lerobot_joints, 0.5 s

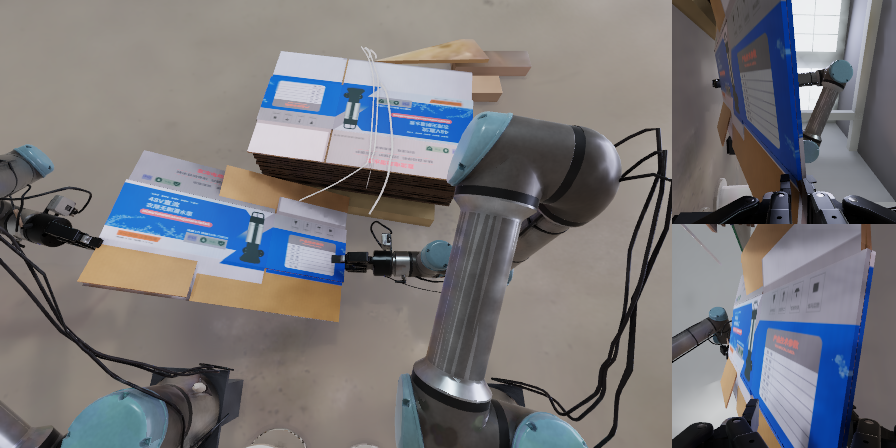R joints 78 -22 119 -102 -13 95, 371 18 94, -1 100 -2, 1 -2 -100, 66. L joints 131 -32 74 -41 -126 -89, 340 573 295, -22 -98 3, 1 2 100, 13. Camera 124 -19 999, 38 4 -93, 5 -100 -2
{"right_j1.pos": 77.8, "right_j2.pos": -22.3, "right_j3.pos": 119.5, "right_j4.pos": -102.2, "right_j5.pos": -12.9, "right_j6.pos": 94.9, "right_grip.pos": 76, "left_j1.pos": 131.3, "left_j2.pos": -32.2, "left_j3.pos": 74.2, "left_j4.pos": -40.6, "left_j5.pos": -126.0, "left_j6.pos": -88.9, "left_grip.pos": 15}

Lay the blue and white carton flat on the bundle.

{"right_j1.pos": 77.7, "right_j2.pos": -22.3, "right_j3.pos": 119.5, "right_j4.pos": -102.6, "right_j5.pos": -13.0, "right_j6.pos": 95.2, "right_grip.pos": 76, "left_j1.pos": 132.3, "left_j2.pos": -27.9, "left_j3.pos": 71.7, "left_j4.pos": -42.9, "left_j5.pos": -125.0, "left_j6.pos": -89.4, "left_grip.pos": 0}
